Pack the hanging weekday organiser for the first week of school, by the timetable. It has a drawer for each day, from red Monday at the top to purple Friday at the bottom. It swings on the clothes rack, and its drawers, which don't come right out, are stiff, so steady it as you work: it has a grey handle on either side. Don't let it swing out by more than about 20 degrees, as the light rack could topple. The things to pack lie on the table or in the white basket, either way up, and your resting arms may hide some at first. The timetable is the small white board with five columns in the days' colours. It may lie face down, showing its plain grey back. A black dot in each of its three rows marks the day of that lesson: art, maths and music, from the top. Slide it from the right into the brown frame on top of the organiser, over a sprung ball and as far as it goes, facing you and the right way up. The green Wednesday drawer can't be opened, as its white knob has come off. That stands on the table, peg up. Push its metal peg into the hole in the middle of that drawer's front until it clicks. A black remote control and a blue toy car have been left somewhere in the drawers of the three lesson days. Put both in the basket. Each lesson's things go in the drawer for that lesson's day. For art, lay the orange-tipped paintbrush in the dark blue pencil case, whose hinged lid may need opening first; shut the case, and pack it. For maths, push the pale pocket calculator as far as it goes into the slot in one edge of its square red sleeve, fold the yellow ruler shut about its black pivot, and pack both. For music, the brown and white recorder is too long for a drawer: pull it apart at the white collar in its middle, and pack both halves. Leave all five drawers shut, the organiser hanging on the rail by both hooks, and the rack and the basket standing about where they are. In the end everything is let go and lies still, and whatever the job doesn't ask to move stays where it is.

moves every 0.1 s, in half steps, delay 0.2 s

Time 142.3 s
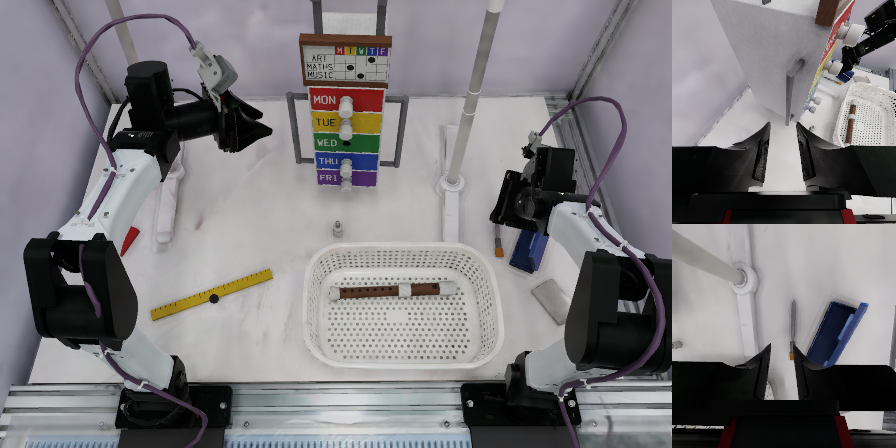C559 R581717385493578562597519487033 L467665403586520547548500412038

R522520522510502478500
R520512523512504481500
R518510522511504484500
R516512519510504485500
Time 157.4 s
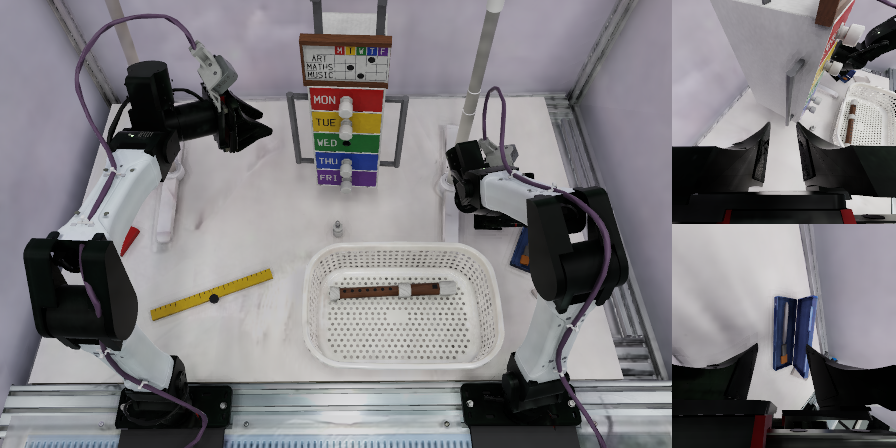C559 R591722384568564535573439469075 L467665403586520547548500412038

R513480499503502489500
R508492498500502493500
R503498498
hold
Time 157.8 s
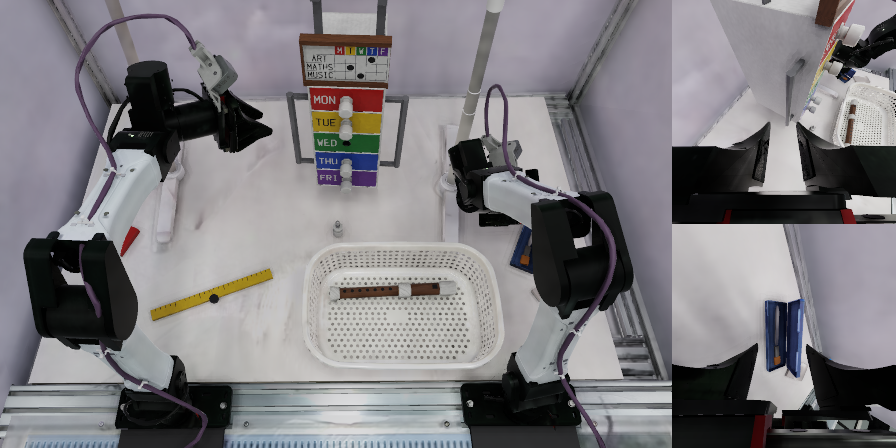C559 R594718384572560536570436467075 L467665403586520547548500412038

hold
R497504499
hold
hold
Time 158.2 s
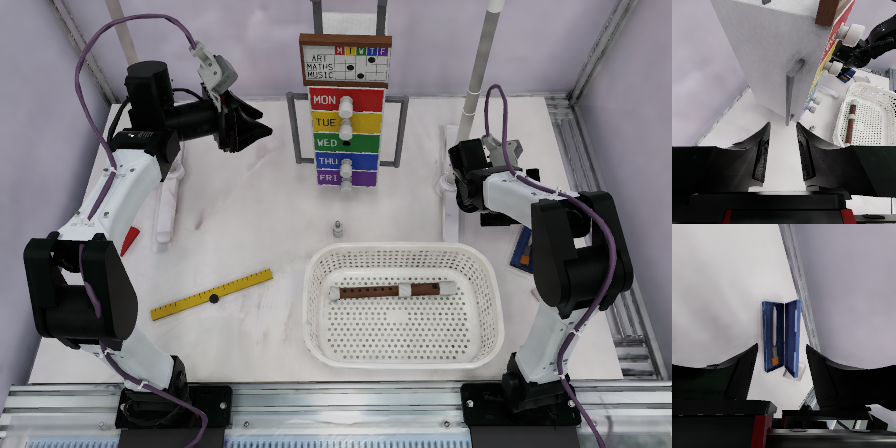C559 R594718384573559536569435467075 L467665403586520547548500412038

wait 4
R510514494498498501509
R522526487496498500509
R529534485497498502507
R530532492
R523528503505496504500
R517528506508496505500
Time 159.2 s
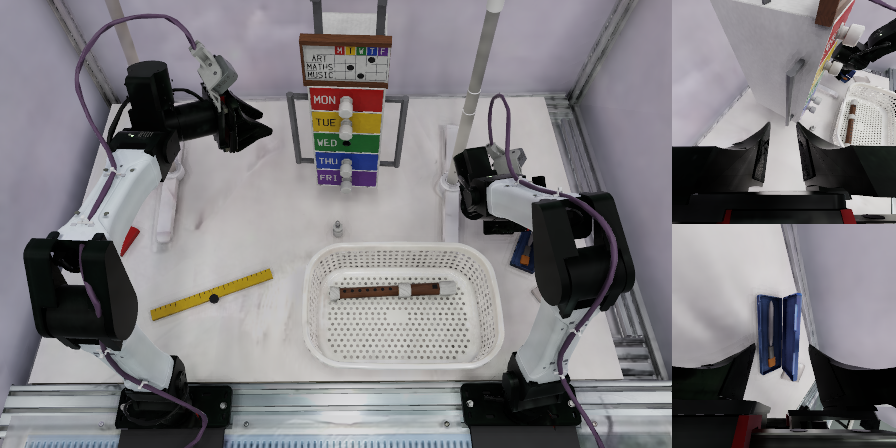C559 R598722381574559533567433469083 L467665403586520547548500412038

R508522509509494507500
R502514511507496508500
R491510517506494506500
R483510519506494506500
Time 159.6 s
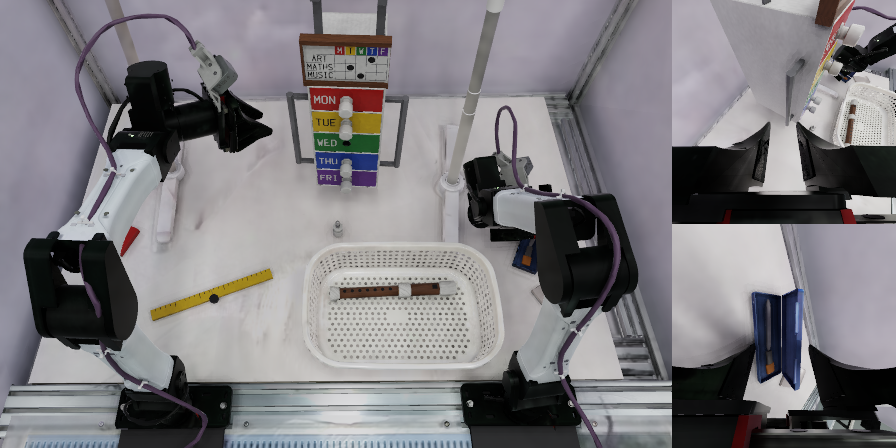C559 R601725380574558533567433468083 L467665403586520547548500412038

R478514518504496507500
R477518516501496506500
R475522517501496506489
R473524518501496506489
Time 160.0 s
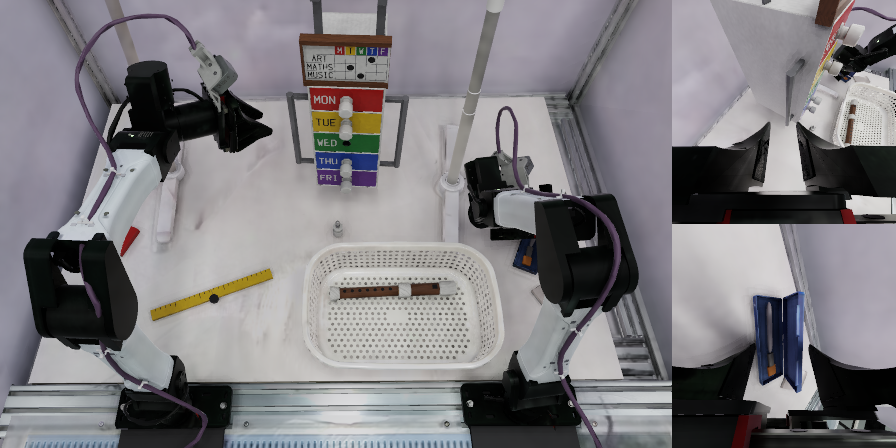C559 R601725381574557535567434467083 L467665403586520547548500412038

R474526520501498506479
R474524522503500505487
R476520523504500507490
R476518523506500506487
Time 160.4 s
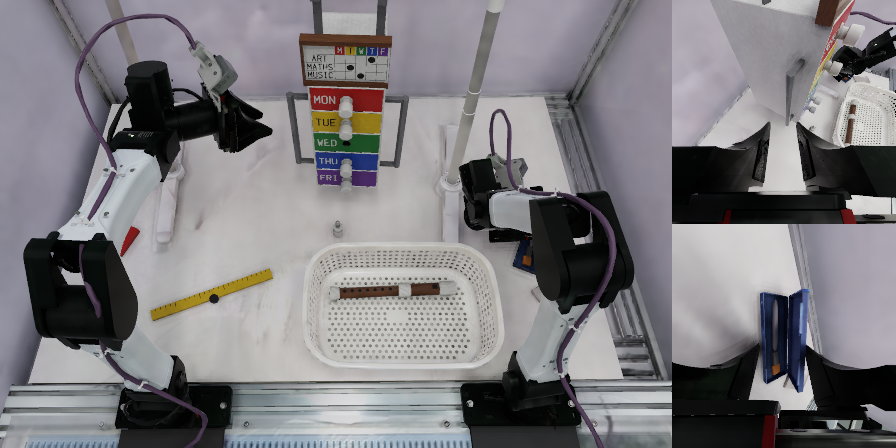C559 R599727381574558535567433469065 L467665403586520547548500412038

R475520521504500507488
R477520520503500505491
R480516521503500505486
R482512517504500507487
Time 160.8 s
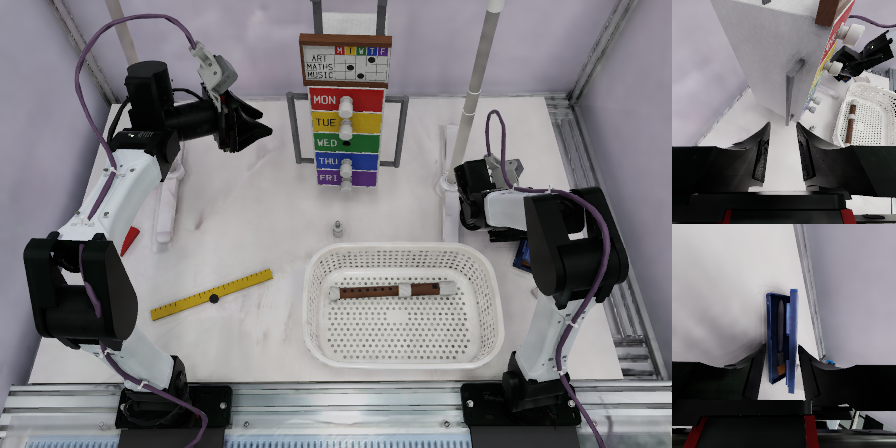C559 R598729382574558535567433469049 L467665403586520547548500412038

R486512515503500505490
R486510515503500505500
R488510514503500505500
R488508512
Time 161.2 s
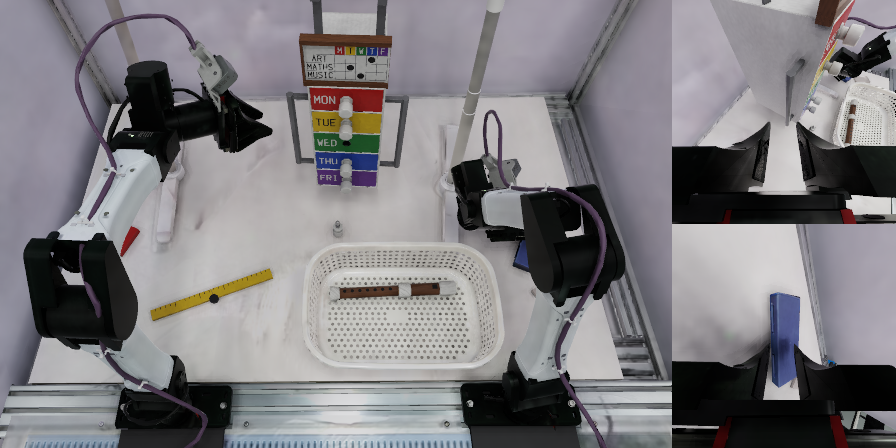C559 R597730382574558535567433468036 L467665403586520547548500412038

R492506507500498504487
R494504506500498504487
R497504502499498503490
R497502502
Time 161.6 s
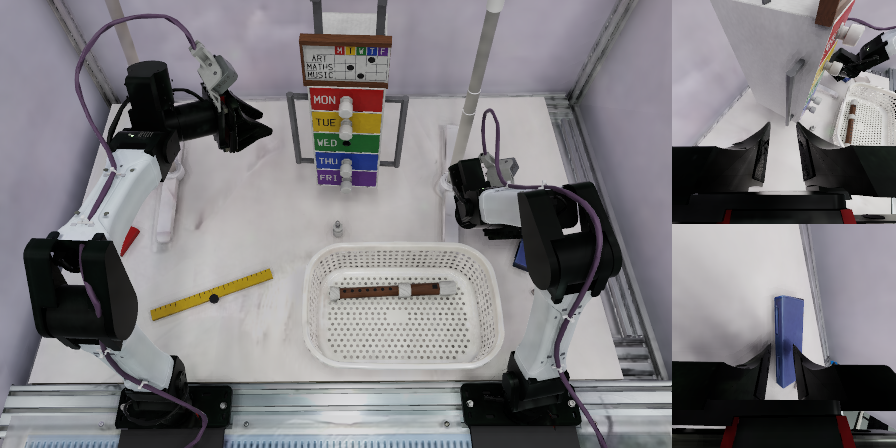C559 R596730383573558536568434467028 L467665403586520547548500412038

hold
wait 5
R498502501501500502511 L490508494489490497462
R498502501501500502511 L480516486479480496462
R496492505501500502509 L471528478467470496475
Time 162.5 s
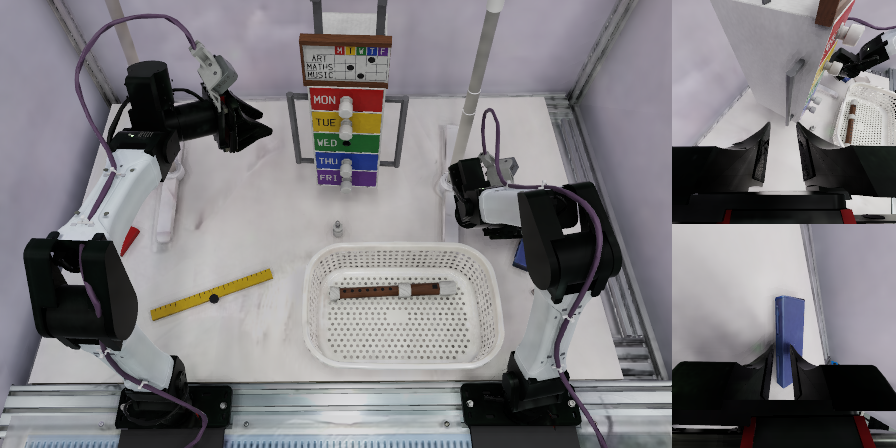C559 R596730384573559536569435467024 L467665403586520547548499412032

R492482507 L465532472462464495500
R490476506 L460526472462462495500
R492468502 L460528475462462495500
R498460492502504496500 L456534477460460496500
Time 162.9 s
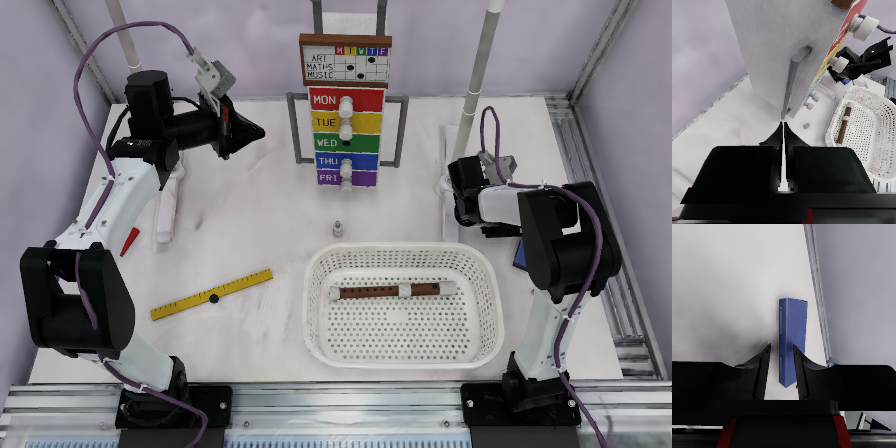C559 R594730385571560537570437468034 L465669400581525553557488419000

R500450484501504495500 L455540475458460495500
R502438476502506496500 L457542474459460497500
R501420474504506495500 L457540474460462496500
R503408473507504496500 L458540472460460496500
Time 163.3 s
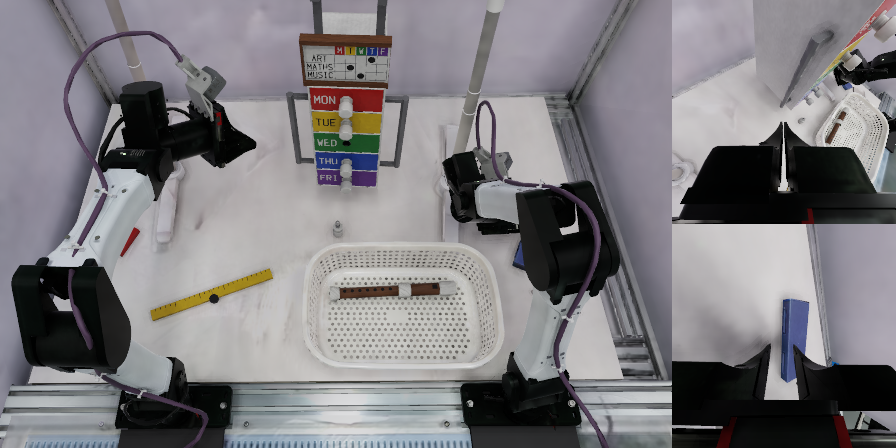C559 R592728385570561537571437470034 L460672397573533560568474432000

R502408468507502496500 L455540471459460494500
R503414461502500496500 L455540471459460494500
R501420458501500497500 L458538472460462496500
R492426458497494499500 L459540471460460496500
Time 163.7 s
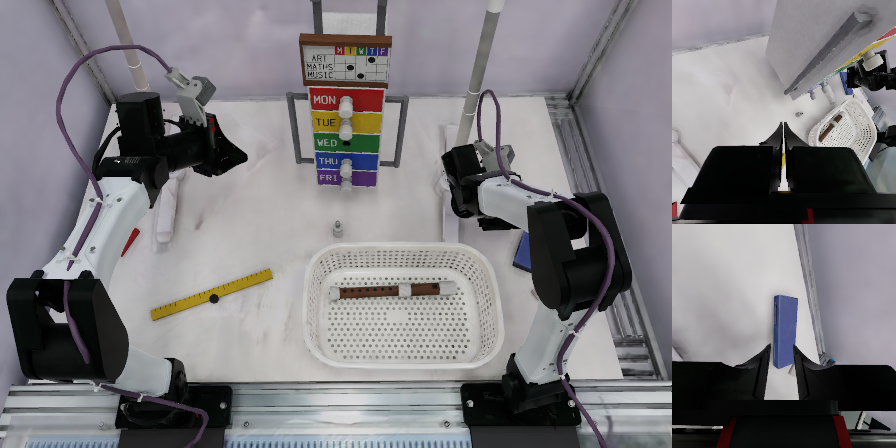C559 R590719383569561538572438470034 L455677394563543565577462449000

R484430461497488502500 L458542469459460497500
R473434462496482505500 L457542467460460496500
R470436464495476508500 L456542468460460496500
R458438464493470509500 L456542465460460496500
